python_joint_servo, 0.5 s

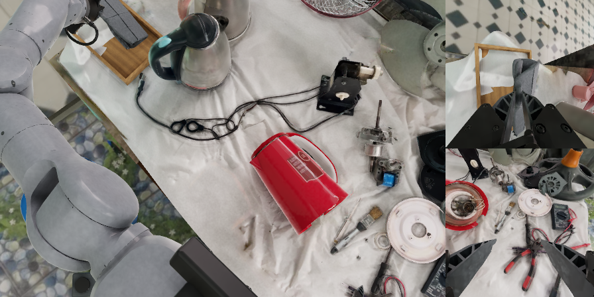R joints -53 10 -7 -130 76 0 -22, 267 -299 161, 58 14 -80, 25 -97 1, 78. L joints 68 -12 -36 -48 -163 23 26, 336 701 132, 38 21 -90, 92 -4 38, 9. Camera 89 14 1174, 18 17 -97, 68 -73 0
right.servo_j([-0.916, 0.173, -0.126, -2.267, 1.320, -0.001, -0.391])
right.gripper.move(0.078)
left.servo_j([1.183, -0.206, -0.627, -0.838, -2.841, 0.402, 0.457])
left.gripper.move(0.009)

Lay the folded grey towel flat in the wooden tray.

left.servo_j([1.194, -0.253, -0.673, -0.786, -2.834, 0.403, 0.472])
left.gripper.move(0.000)
